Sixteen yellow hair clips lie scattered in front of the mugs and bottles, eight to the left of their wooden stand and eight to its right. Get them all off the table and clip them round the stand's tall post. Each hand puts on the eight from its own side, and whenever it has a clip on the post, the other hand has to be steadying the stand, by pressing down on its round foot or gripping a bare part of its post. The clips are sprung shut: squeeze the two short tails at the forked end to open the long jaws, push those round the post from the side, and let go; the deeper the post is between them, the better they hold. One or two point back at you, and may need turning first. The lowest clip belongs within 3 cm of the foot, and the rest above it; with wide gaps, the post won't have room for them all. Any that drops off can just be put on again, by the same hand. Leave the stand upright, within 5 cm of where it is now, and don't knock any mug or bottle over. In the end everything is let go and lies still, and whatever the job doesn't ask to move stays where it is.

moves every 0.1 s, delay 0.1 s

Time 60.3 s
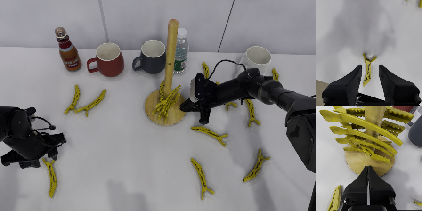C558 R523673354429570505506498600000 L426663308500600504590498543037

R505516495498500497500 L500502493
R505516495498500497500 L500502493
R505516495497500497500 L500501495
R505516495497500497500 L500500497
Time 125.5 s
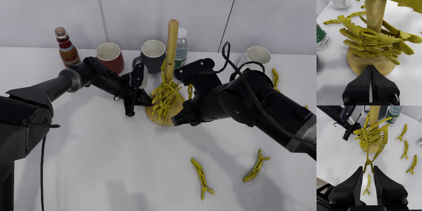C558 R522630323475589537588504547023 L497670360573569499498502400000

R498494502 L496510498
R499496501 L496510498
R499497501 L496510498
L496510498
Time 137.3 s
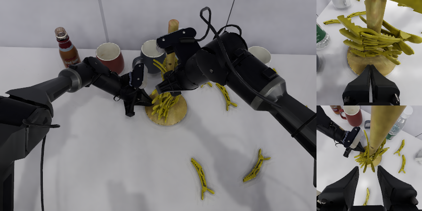C558 R515626340475589539587503549041 L497670360573569499498502400000

R525500453500501500500 L496510498
R528514445501502501506 L496510498
R527528442502502501506 L496510498
R524542444502503500507 L497510498
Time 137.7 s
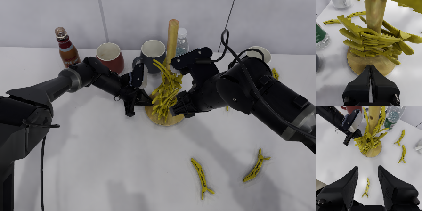C558 R522628325475589539588504548044 L497670360573569499498502400000

R522549446502503500505 L497510498
R521552449502503501506 L496510498
R520553450503503501500 L496510498
R520553451503502501500 L496510498
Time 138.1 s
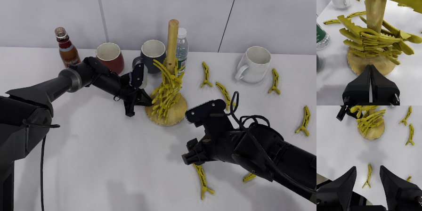C558 R529645306477589540589503545052 L497670360573569499498502400000

R519552452503502501500 L496510498
R517545459 L496510498
R514538465 L496510498
R510525477 L496510498
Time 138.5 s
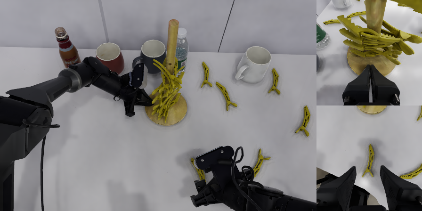C558 R535661291478588542590502543053 L497670360573569499498502400000

R508517484 L496510498
R505508492 L496510498
R504504496 L496510498
R503502498 L496510498
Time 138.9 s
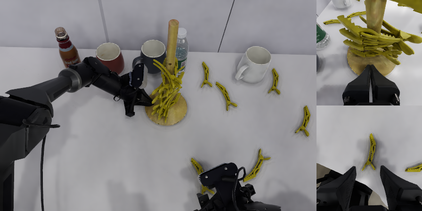C558 R536667286477587543591503542053 L497670360573569499498502400000

R503501498 L496510498
R504501498 L496510498
R504502499 L496510498
R504502500 L496510498
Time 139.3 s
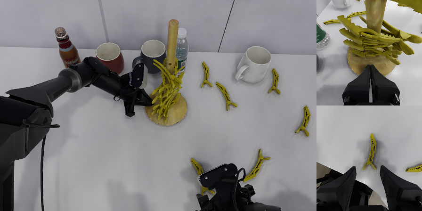C558 R536667286477587543590503543053 L497670360573569499498502400000

R503501500 L496510498
L496510498
L497510498
L497510498
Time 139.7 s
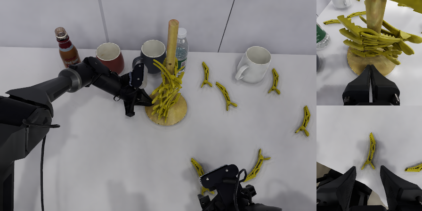C558 R537667285477587543590502543053 L497670360573569499498502400000

L496510498
L496510498
R499512502 L496510498
R498523503500501500500 L496510498
R497525503 L496510498
R497521503 L496510498
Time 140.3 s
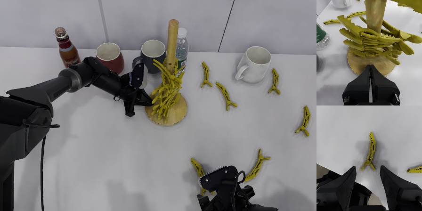C558 R537670286477587544590502543053 L497670360573569499498502400000

R498513502 L496510498
R500507501 L496510498
R501504501 L496510498
R502504501 L496510498
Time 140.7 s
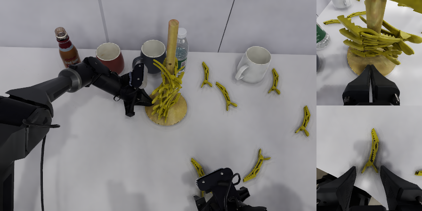C558 R535674286476586544590503543053 L497670360573569499498502400000

R502504501 L496510498
R502504500 L496510498
R501503500 L496510498
L496510498
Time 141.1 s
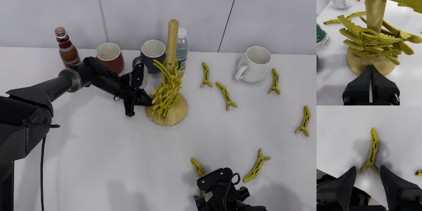C558 R536675286476587544590503543053 L497670360573569499498502400000

R500500500499500500460 L496510498
R500499500499500500460 L497510498
R500494500500500500460 L497510498
R499488500500500501477 L496510498
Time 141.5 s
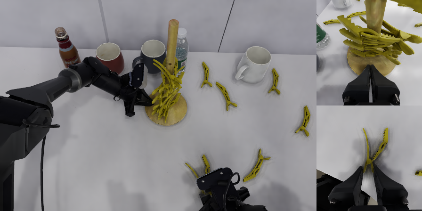C558 R536675286477587543590502543023 L497670360573569499498502400000

R498471504501501501477 L496510498
R496456509501500501477 L496510498
R493440518 L496510498
R492432524500498500490 L496510498
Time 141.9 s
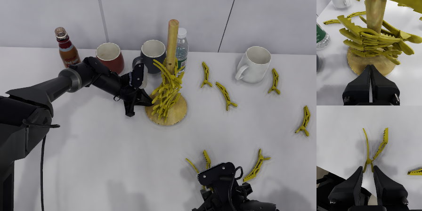C558 R535666288477587544590503543023 L497670360573569499498502400000

R490427529500497500490 L496510498
R489425532500496500490 L496510498
R487427535500496501490 L496510498
R486429538500496500490 L496510498
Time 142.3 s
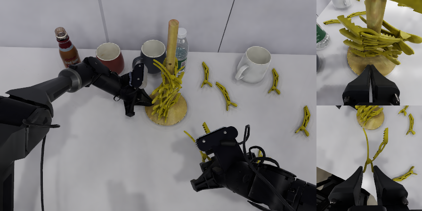C558 R533647297477587544590502543023 L497670360573569499498502400000

R483437543500496500490 L496510498
R482442546499496500490 L496510498
R481460543500496500490 L496510498
R482475539500497500490 L496510498
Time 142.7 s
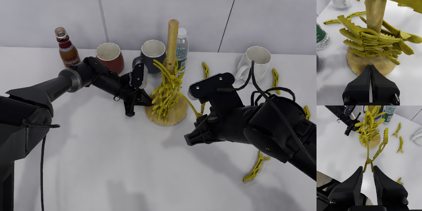C558 R528625313475587543589502546023 L497670360573569499498502400000

R485490527 L496510498
R489497518 L497510498
R493497508 L497510498
R496495504 L496510498
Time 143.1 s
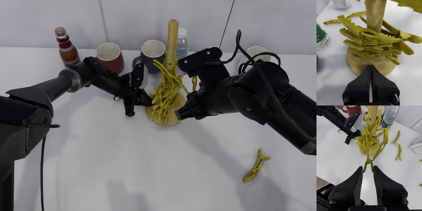C558 R524621323476587542588501547023 L497670360573569499498502400000

R497493502 L496510498
R497493501 L496510498
R497494501 L496510498
R497494501 L496510498
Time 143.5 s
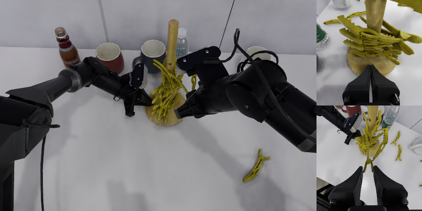C558 R523621324476588542588501548023 L497670360573569499498502400000

R497495500 L496510498
R498496500 L496510499
R499498500 L496510498
L496510498
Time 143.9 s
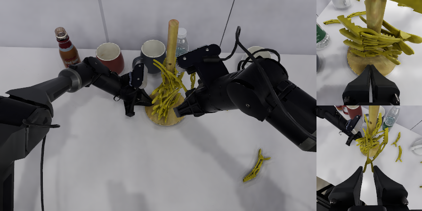C558 R523620324475587542588502548023 L497670360573569499498502400000

L496510498
L496510498
L496510498
R497500506 L496510498
R493501511 L496510498
R488502520 L496510498
R486504526 L496510498
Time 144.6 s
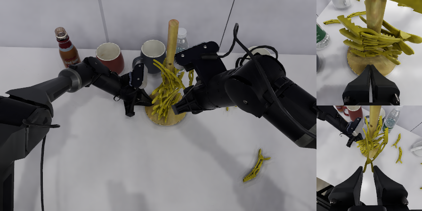C558 R521620327474587542588503548023 L497670360573569499498502400000

R485504529 L496510498
R485504528 L496510498
R488504524 L496510498
R491504519 L496510498
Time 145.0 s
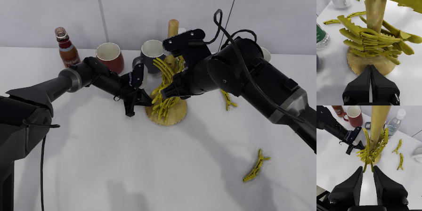C558 R516621336474586543588503548023 L497670360573569499498502400000

R495503513 L496510498
R497503509 L496510498
R499502504 L497510498
R500502502 L497510498
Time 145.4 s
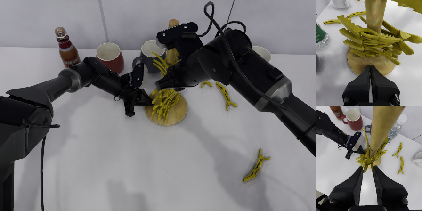C558 R514622341474587543588503548023 L497670360573569499498502400000

L496510498
L496510498
L496510498
L496510498
R500501500500499500519 L496510498
R500501500500499500519 L496510498
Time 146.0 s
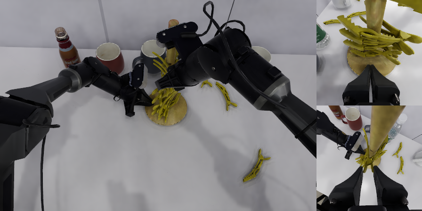C558 R514622341474587542588502548024 L497670360573569499498502400000

R505500491500499500516 L496510498
R509499483 L496510498
R521501465499490496500 L496510498
R530501452499480493500 L496510498
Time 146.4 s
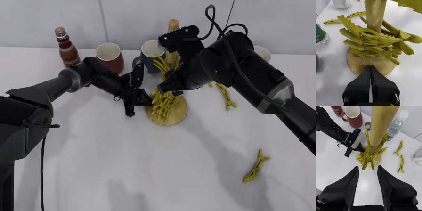C558 R516623338475588541587502550041 L497670360573569499498502400000

R538515450498468489500 L496510498
R542528454497463486500 L496510498
R543539461496460484500 L496510498
R542543465497458484500 L497510498
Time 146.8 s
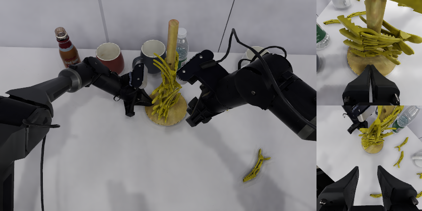C558 R529627324473592529566495575041 L497670360573569499498502400000

R541543469497458485500 L497510498
R540543470496458485500 L496510498
R539543471496458485500 L496510498
R539544471496458485500 L496510498
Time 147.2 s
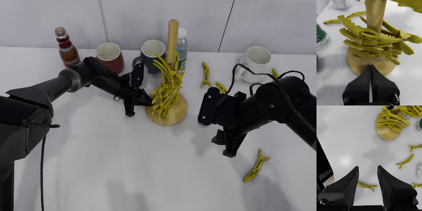C558 R543641315479597513523492597041 L497670360573569499498502400000

R542546470496458485500 L496510498
R544547470496458485500 L496510498
R543544473497462486500 L496510498
R541541475498467487500 L496510498
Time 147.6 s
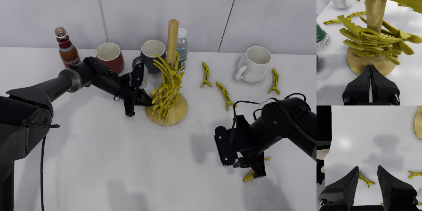C558 R555656307491600500477498597041 L497670360573569499498502400000

R531531481499476490500 L496510498
R523522486500484493500 L496510498
R514512492500491496500 L496510498
R508506494500496498500 L496510498
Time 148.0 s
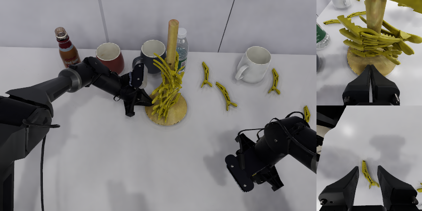C558 R564665303501600498452502588041 L497670360573569499498502400000

R505503495 L496510498
R504502495 L496510498
R504502495 L496510498
R504501495 L497510498
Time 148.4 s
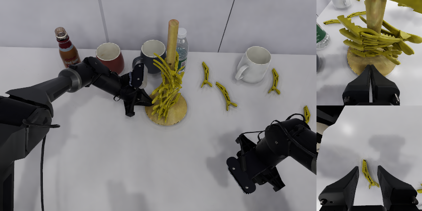C558 R564666303501600498450502587041 L497670360573569499498502400000

R503501496 L497510498
R502500497 L496510498
R501500498 L496510498
L496510498
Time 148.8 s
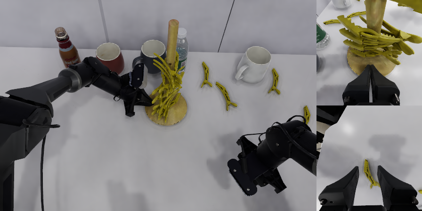C558 R565666302502600498450503587041 L497670360573569499498502400000

L496510498
L496510498
L496510498
R503512499499500500493 L496510498
R506523499499500500493 L496510498
R506526500500500500493 L496510498
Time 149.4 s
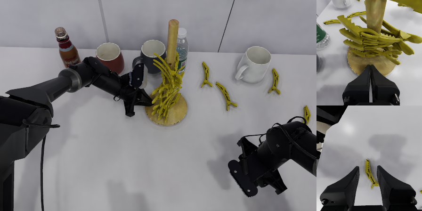C558 R565666301502600498450503587038 L497670360573569499498502400000

R504523501 L496510498
R502513501 L496510498
R501507501 L496510498
R500504501 L496510498
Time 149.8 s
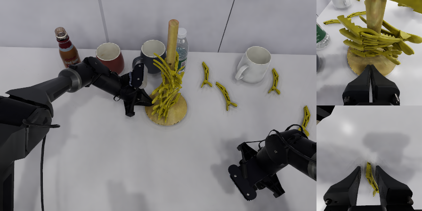C558 R567673301502600499450502587032 L497670360573569499498502400000

R500504500 L496510498
R500503500 L497510498
R500503500 L497510498
R500503500 L496510498
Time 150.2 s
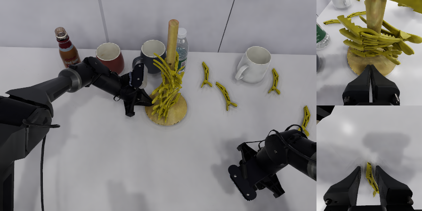C558 R567673301502600498450502587032 L497670360573569499498502400000

L496510498
R500501500499500500474 L496510498
R500500500500500500474 L496510498
R500490500500500500486 L496510498
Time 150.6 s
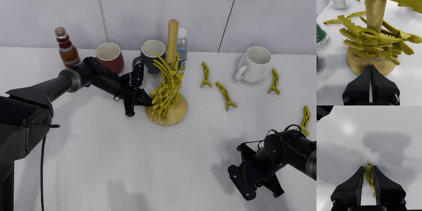C558 R567674301502600498450503587014 L497670360573569499498502400000

R500480501 L497510498
R500480501500506500500 L496510498
R499483502501511500500 L496510498
R499488504501526501491 L496510498
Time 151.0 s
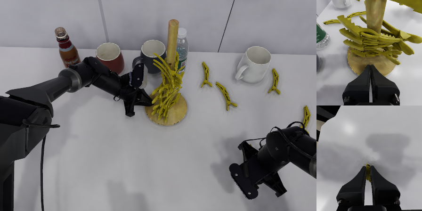C558 R567671301502600497452504587009 L497670360573569499498502400000

R499488506501538501491 L496510498
R499489509501548501491 L496510498
R499490510501554501491 L496510498
R499492511501556501491 L496510498
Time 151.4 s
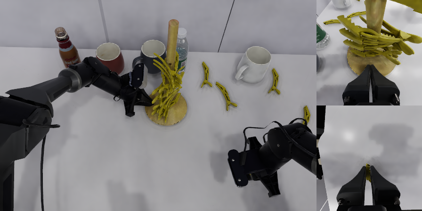C558 R568669301501600496490504599009 L497670360573569499498502400000

R499494510501557501491 L496510498
R499496510500557501491 L497510498
R499497510500557501491 L496510498
R499498510500556501491 L496510498
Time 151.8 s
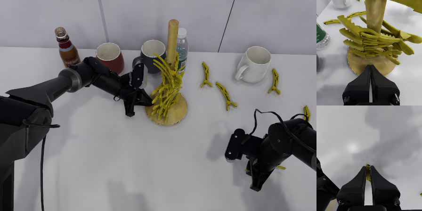C558 R568668301499600497550503587009 L497670360573569499498502400000

R499498511500555501491 L496510498
R499499510500549501491 L496510498
R499500510501543501491 L496510498
R499500507501531501491 L496510498
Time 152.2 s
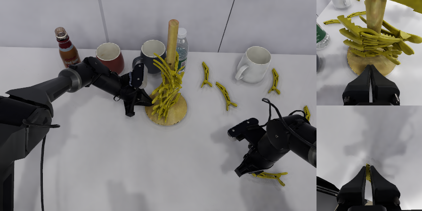C558 R567668302497600497587504550009 L497670360573569499498502400000

R499499506501521501491 L497510498
R499498506501511501491 L496510498
R498498506502506501491 L496510498
R498497506502503500491 L496510498
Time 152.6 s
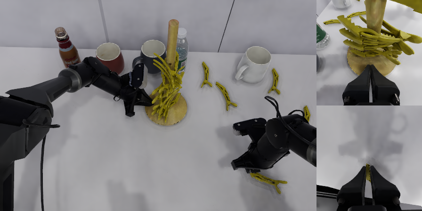C558 R566669301497600496597504525009 L497670360573569499498502400000

R498497506 L497510498
R498497505 L496510498
R498497505 L496510498
R498497504 L496510498
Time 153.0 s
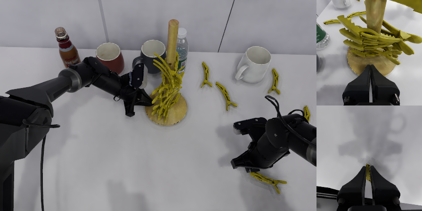C558 R566669302497600497597504523009 L497670360573569499498502400000

R499498503 L496510498
L496510498
L496510498
L496510498
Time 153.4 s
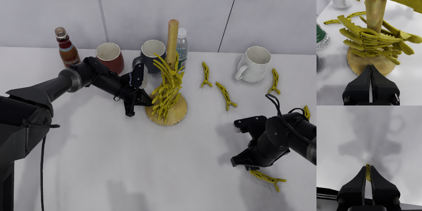C558 R566668303497600498597504522009 L497670360573569499498502400000

L496510498
L496510498
R500508500 L496510498
R500516500 L497510498
R500518499 L497510498
R501518496 L496510498
R501512495 L496510498
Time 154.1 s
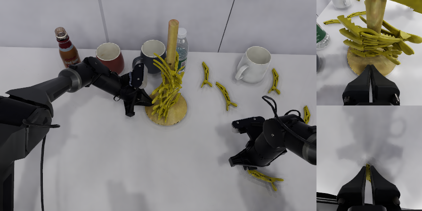C558 R565672304497600500597503522009 L497670360573569499498502400000

R501507495 L496510498
R501504495 L496510498
R501503495 L496510498
R501503495 L496510498
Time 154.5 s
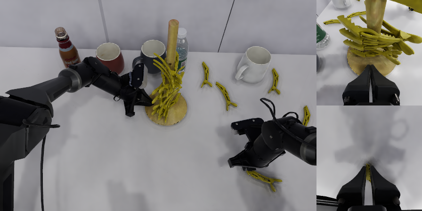C558 R565673304497600500597503522009 L497670360573569499498502400000

R501503495 L496510498
R501503495498500500525 L496510498
R501502497499500500525 L496510498
R501491498499500500519 L496510498
R500480499 L496510498
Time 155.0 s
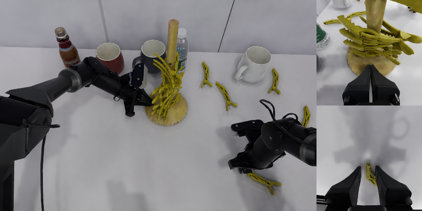C558 R566674303497600499597503522031 L497670360573569499498502400000

R501479499502500501500 L496510498
R502481499504499502500 L497510498
R510484486514495505512 L496510498
R519485472522490509512 L496510498
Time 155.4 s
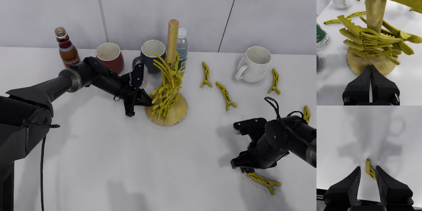C558 R566669302496600501597503524035 L497670360573569499498502400000

R521489468526489510512 L496510498
R518492474526489509507 L496510498
R514493481522491508508 L496510498
R512494485520492506505 L496510498
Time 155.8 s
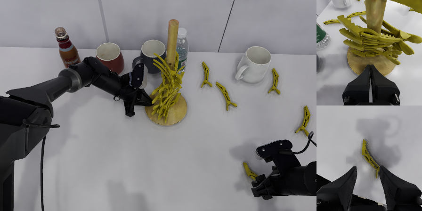C558 R573668291486596524594505535050 L497670360573569499498502400000

R510494488517493505500 L497510498
R508495487514493504500 L497510498
R505495488511493504500 L496510498
R503495489510494504500 L496510498
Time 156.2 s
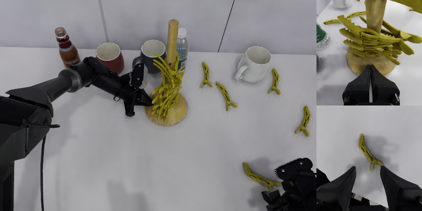C558 R578668286480590539592503540054 L497670360573569499498502400000

R501496493508495503500 L496510498
R499496496507496502500 L496510498
R498496499505498501500 L496510498
R498496501503499501500 L496510498
